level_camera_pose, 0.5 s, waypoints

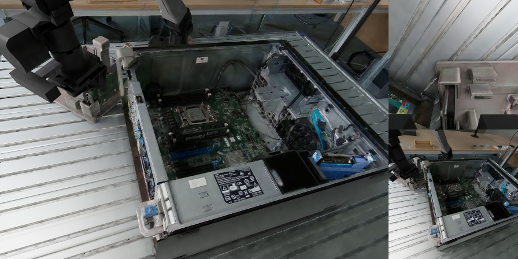R -174 418 475, 8 99 13, -87 1 49, 24. Camera 497, 11 76 64, 99 -15 0
R456604369508599513413501549024

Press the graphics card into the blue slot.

R456604369508599513413501549014
